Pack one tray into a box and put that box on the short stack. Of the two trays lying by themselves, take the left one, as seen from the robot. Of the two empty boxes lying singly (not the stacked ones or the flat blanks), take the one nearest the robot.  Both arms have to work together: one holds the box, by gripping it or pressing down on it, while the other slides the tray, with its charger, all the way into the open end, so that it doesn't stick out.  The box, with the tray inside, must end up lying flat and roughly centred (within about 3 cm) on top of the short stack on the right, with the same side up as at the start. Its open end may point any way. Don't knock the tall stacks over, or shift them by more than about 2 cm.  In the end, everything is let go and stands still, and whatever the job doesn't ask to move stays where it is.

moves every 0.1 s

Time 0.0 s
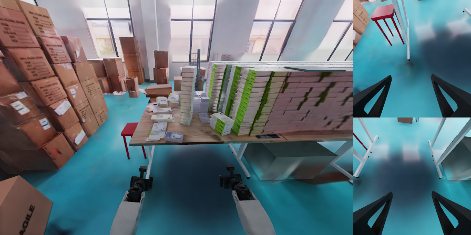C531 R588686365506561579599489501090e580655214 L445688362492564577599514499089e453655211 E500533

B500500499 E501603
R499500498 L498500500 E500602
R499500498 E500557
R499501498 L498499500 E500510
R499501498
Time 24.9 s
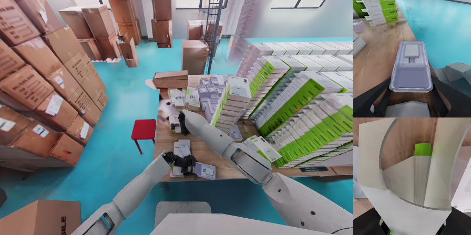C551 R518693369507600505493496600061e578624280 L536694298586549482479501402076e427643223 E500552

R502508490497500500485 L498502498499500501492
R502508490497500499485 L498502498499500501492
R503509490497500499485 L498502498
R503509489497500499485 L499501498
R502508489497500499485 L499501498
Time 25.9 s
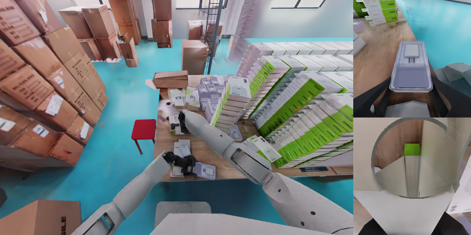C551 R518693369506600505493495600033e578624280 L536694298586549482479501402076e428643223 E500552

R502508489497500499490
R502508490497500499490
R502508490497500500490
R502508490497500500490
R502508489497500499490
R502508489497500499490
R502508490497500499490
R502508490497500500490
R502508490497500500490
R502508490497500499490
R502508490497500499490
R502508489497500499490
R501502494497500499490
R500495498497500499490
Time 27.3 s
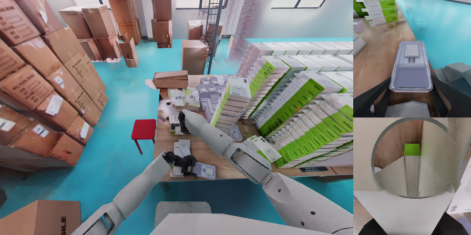C551 R518693368507600504493497600032e578624280 L536694298586549482479501402076e428643223 E500552

R500493502502500500490
R499491508508500501490
R499494510513500501490
R501497510516500501490
R502500508517500501490
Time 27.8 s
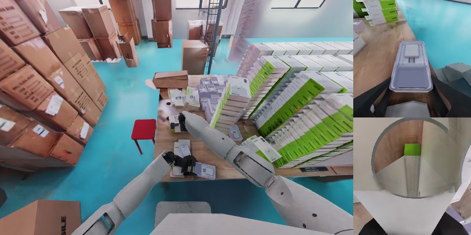C551 R517690373505597523493478597032e581627276 L536694298586549482479501402076e428643223 E500552

R502501506516500501490
R502501506516501501490
R501500507516501501490e498516474
R501503506513500501490e493514476
R498509502509500501490
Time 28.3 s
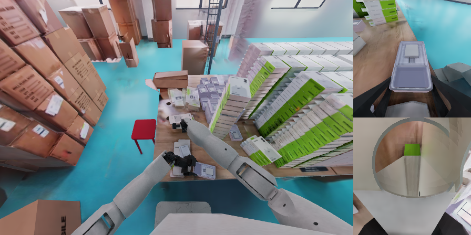C551 R519690379505587549494451587032e583633267 L536694298586549482479501402076e428643223 E500552

R493508496504499501514
R496501498501499500507
hold
R499498500
hold
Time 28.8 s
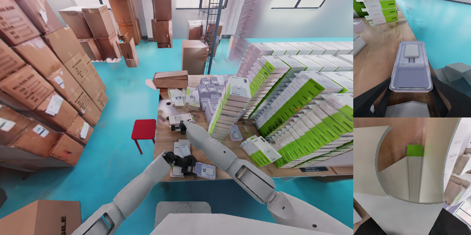C551 R518692378504586551494449586039e581635264 L536694298586549482479501402076e428643223 E500552

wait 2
R500497500500500500512
R500495500500500500512
R500493500500500500520
R500493500500500500514e495502495
R500492501500500500520e494503494
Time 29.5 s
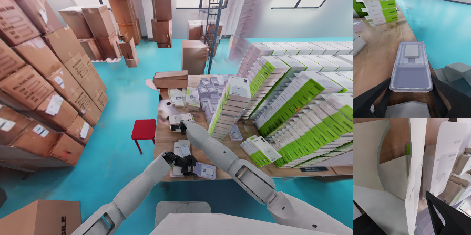C551 R518691378504586550493450586063e581635264 L536694298586549482479501402076e428643223 E500552

R499492501501500501514
R496496495500499501520
R497496495499500500514
R500498489498500500508
R500498485e500506486
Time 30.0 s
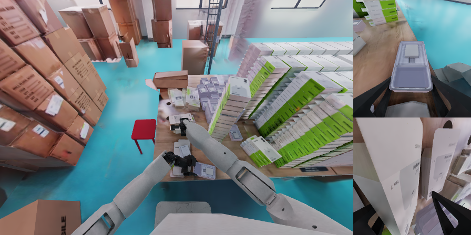C551 R517688376503586550493450586089e581636262 L536694298586549482479501402076e428643223 E500552

R502500480498501500500e500508482
R501506476496501500500
R499504483
R500499489498500500500
R503500490496500500500e496502492
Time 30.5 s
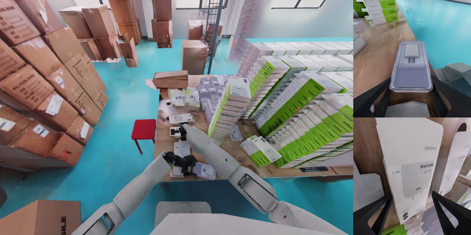C551 R518691367504589545493455589090e582638257 L536695298586549482479501402076e428643223 E500552

R503498492496500500500e494503492
R501499493497501500500
R495503488493500500500
R496502490490500500500
R499499494489500499500
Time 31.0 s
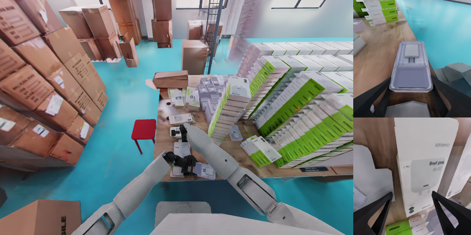C551 R519692363505593536494465593090e580639256 L536695298586549482479501402076e428643223 E500552

R500497498492500499500
R499495502e492498501
R498496501e493501497
R497499498
R498501497
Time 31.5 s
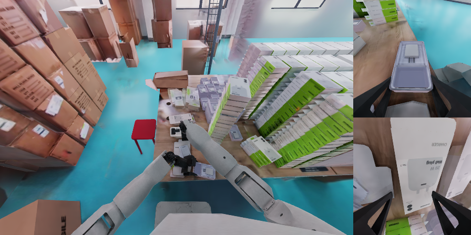C551 R519690363506595530494471595090e578638259 L536695298586549482479501402076e428643223 E500552

hold
hold
hold
R500498500
R500498500
hold
R500498500
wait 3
R500499505498500500500
R501499510496499500500
R500498508
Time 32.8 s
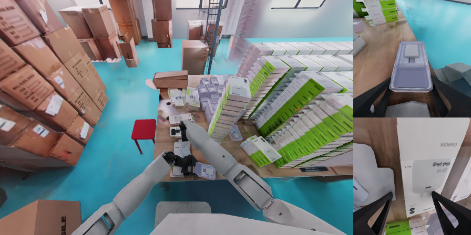C551 R519692363506596526492475597090e577637260 L536695298586549482479501402076e428643223 E500552

R500494512
R501497510498500500500
R499497509
R500498508498500500500
R500496510498500500500
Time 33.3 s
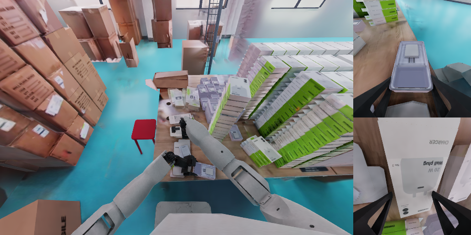C551 R519692367506597522492478597090e575635264 L536695298586549482479501402076e428643223 E500552

R501496510498500500500
R500496508
R500497505
R499497502
R499497502
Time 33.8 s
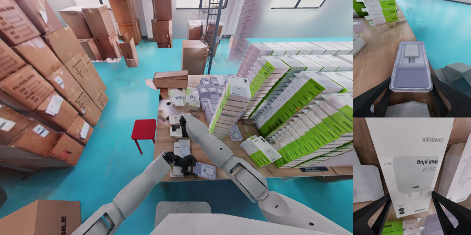C551 R519692369506598521492480598090e574634267 L536695298586549482479501402076e428643223 E500552

R499497502
R499497502
R500497501
R500497501
R500497501
R500498501
R500498501
R500497501
R500497501
R500497501
R500497502497500499500
R500496503494500499500
R499494505492500499500
R500494505493500499500
R499497505496500500500
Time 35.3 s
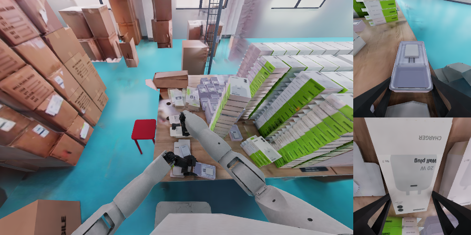C551 R520691370507599510492490599090e571631271 L536695298586549482479501402076e428643223 E500552

R498499504
R498502502
R499503503
R500505502497500500500e499493508
R500505501495500500500e497491510
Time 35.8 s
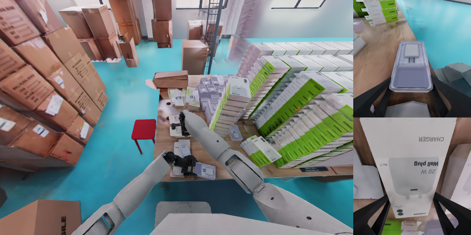C551 R519694370506600506492494600090e569629273 L536695298586549482479501402076e428643223 E500552

R501500504
R501500504498500499500
R499503501496500499500
R498503500497500499500
hold
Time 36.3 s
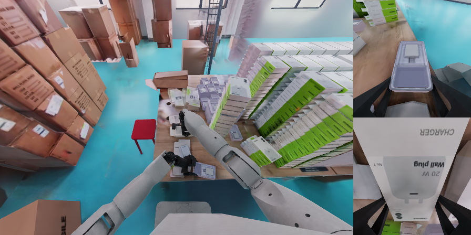C551 R520696371508600501492499600090e567627276 L536695298586549482479501402076e428643223 E500552

hold
R500498501
R500497501
R499497501
R500498501
R500498501
R500498501
R500498501
R499497501
R499498500
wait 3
R501499500500500500492
R500499500500500500492
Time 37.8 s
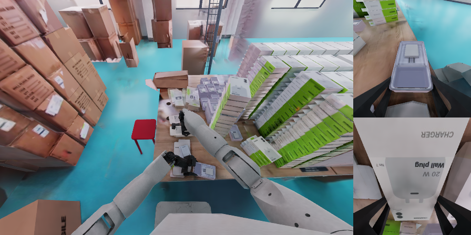C551 R519696371508600501492499600086e567627277 L536695298586549482479501402076e428643223 E500552

R500499499500500500485
R500498500500500500492
R500499500500500500485
R500499499500500500492
R500499499500500500492
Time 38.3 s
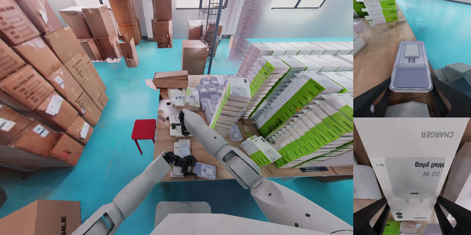C551 R519696371508600501492499600086e567627277 L536695298586549482479501402076e427643222 E500552

R501499500500500500492
hold
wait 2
L496485497500499500490
L493470495500497500490
L492470497
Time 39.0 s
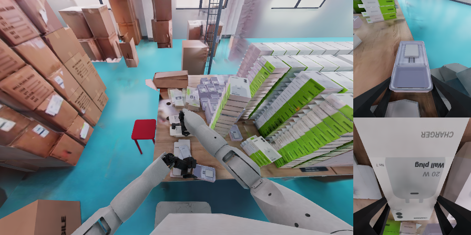C551 R519696371508600501492499600086e567627277 L534693294584551482481497402076e424642218 E500552

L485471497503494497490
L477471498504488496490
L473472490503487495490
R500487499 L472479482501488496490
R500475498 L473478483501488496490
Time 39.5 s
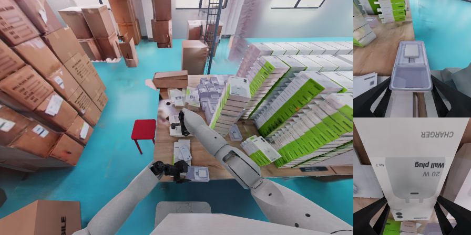C551 R518693370507600501491500600086e568627277 L522686289587550500500498400076e413637202 E500552

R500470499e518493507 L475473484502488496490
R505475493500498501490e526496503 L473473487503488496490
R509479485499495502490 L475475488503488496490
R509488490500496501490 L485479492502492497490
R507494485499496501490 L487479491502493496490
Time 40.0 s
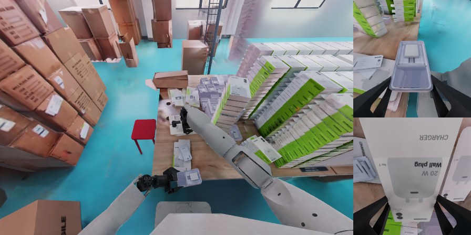C551 R520682367505600502486499599086e578627276 L509682281585549516519499402076e404627184 E500552

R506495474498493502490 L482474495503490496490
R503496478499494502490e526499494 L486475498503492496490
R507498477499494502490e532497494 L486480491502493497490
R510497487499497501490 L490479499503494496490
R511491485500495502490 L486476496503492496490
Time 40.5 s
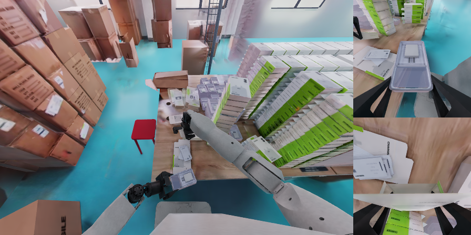C551 R521682356501600500475500597086e590628272 L500678276583548528533499406076e400619172 E500552

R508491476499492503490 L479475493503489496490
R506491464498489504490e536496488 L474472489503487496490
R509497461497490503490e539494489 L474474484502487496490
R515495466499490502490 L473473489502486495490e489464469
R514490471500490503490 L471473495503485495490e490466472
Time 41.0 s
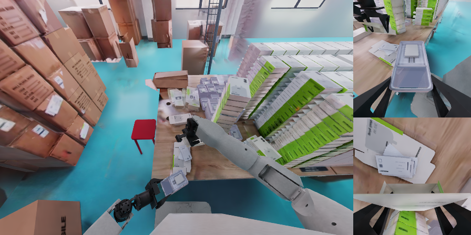C551 R524678340495600497458501591086e604628266 L487672270577546545551498414076e396607159 E500552

R510492468499490504490 L472475498503487496490e492469477
R509493466498491504490e535487492 L477480510503492497490
R509495462498490504490e537484493 L483483522503498497490
R514493467498490502490 L484483534504499498490
R511491489501495501490 L488483539505499498490
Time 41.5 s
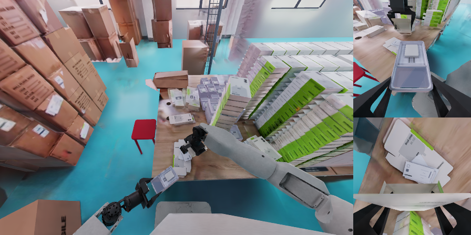C551 R528675324490599493443500582086e618624261 L476671274573546551559498419076e393602156 E500552

R504496497 L497486535504499498490e494511523
R499498499e508488509 L501486532504500498490e495511522
Re509486511 L501485524504500498490
R503497503 L505484521504499497490
R505493509 L510485517504499497490
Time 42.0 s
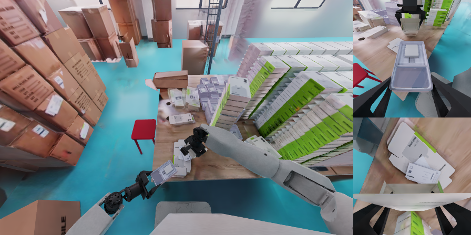C551 R527675322489599492441500581086e621621263 L475672282573546551558498419076e392606163 E500552

R501496504 L511485517504499497490
R501498501e506489508 L509484517504499497490
Re507487510 L508484517504499498490e498505511
R503496504 L508485517504499498490e497504512
R502494507 L508485516504500498490
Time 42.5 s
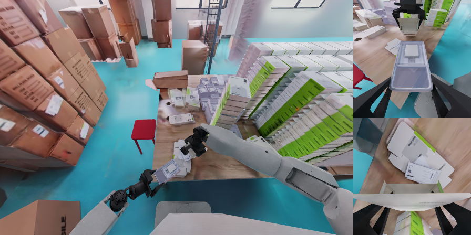C551 R527675322489599492441500581086e623618265 L479673283573546551558497419076e393609166 E500552

R501497502 L505484516504500498490
R501498501e503493505 L504483514504499497490
Re503493505 L503483512504499497490
R502497502 L502483511504499498490
R501497502 L502483511504499498490
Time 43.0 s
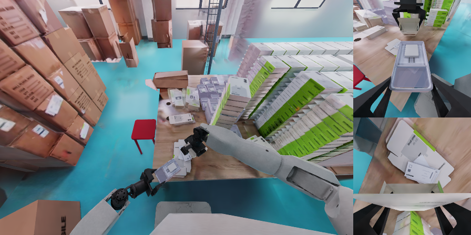C551 R527676322489599492441500581086e623617266 L480673285573546551558497419076e393610167 E500552

R501497502 L502484511504499497490
R501498502 L502484511504499497490
R500498501 L503483511504499498490
L503483511504499498490
L502483511504499498490
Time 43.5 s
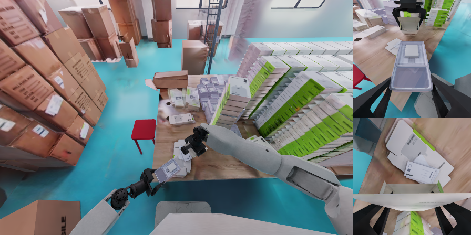C551 R528675323489599493442500581086e624617266 L479673285573546551558498419076e393610167 E500552

L502483511504499497490
L502483511504499497490
L502483510504499497490
L503483510504500498490
L503483510504500498490
L502484511503499497490
L502484511503499497490
R505498486502503497490 L499481509504499498490
R509497472504505494490 L495477508505499497490
R514498465504504493490 L494476506505499497490
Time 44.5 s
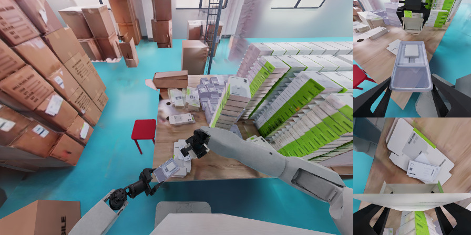C551 R529674318493600498446498584086e627616265 L478672285573545552559499419076e392608166 E500552

R516503463503504492490e519490491 L494476503505499497490
R521505471503506493490e520489490 L495476503505499496490
R526505479502507495490 L494476504505499496490
R531505490503509496490 L494477504505499497490e488485502
R534511488502509496490 L495475504505499497490e487485502
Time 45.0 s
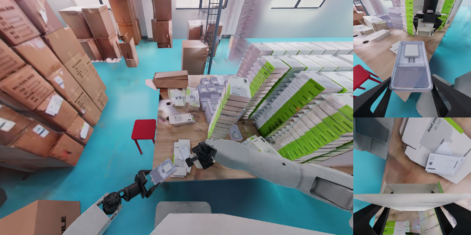C551 R540677307503600504457498590086e635613259 L473669282573543554559500420076e389603164 E500552

R530516487500507496490 L498479505504500497490
R526518487499506497490 L501482508504500497490
R517519493500504498490 L503482510504499497490
R510521493 L503483511504499497490
R505522496e496511485 L503483510503499497490
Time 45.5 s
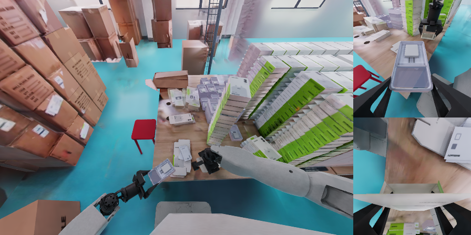C551 R550685304507600504464499593086e640613251 L472668282573543554559500419076e387601164 E500552

R501521497e493513485 L503483510503499497490e494497507
R500525495 L503483510504499498490e494496508
R502525495 L503483510504500498490
R503520497 L503482511504500497490
R504516498 L504481511504500497490
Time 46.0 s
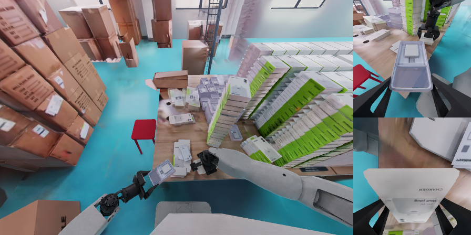C551 R549693304506600504465499594086e637618248 L472668281573543553559500419076e386600165 E500552

R503511497500499500514e497506490 L503482511504499497490
R503507496499499500505e498505490 L503482511504499497490
R502505494 L503482511504499497490
R500501495 L504482510504499497490
R500499498 L504483510504499497490
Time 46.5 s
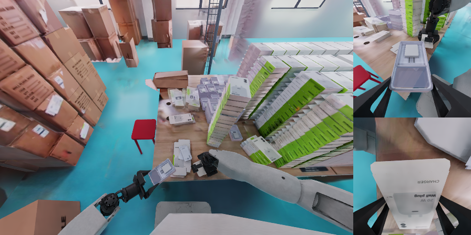C551 R550696303506600503464499593090e637619245 L473667282573542554559500419076e386600165 E500552

R500499498 L502487508503500498490
R507499501 L501488508e495497506
R514498503 L501488507
R512498504 L501489508
R514499504 L502490507
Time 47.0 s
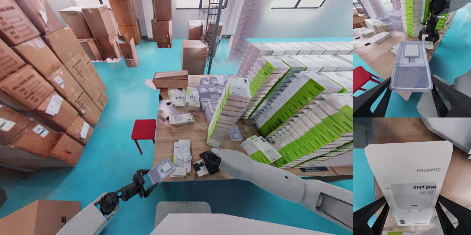C551 R554696305507600503464499593090e638618244 L472666283574541554559501419076e384599166 E500552

R512499503e504498492 L501489507
R511498503e503499491 L501489506e494495506
R508500499 L502489506e493494507
R507502496 L502490506
R507501498 L501489507
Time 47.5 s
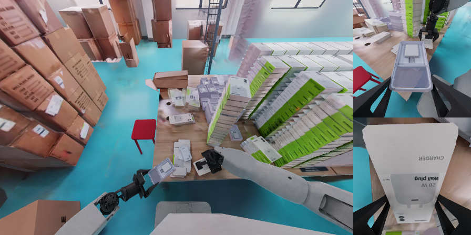C551 R557695307506600504464499593090e640618243 L472666283573541554559501419076e383598168 E500552

R508500501 L501489507
R509499501 L501489507
R509499502 L501490506e493494508
R506499501 L502490506e492493509
R503500499 L501490506
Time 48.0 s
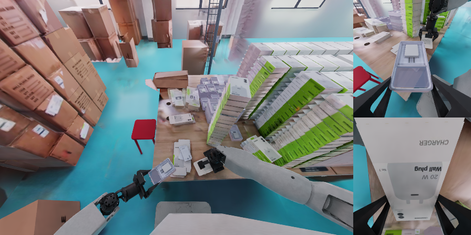C551 R560695308507600504464499593090e641617242 L473666282574541553559500419076e381597169 E500552

Re499502495 L501488508
Re499502495 L502489507
R500500497 L502489507
R499500497 L501489507
R499500497 L501489507
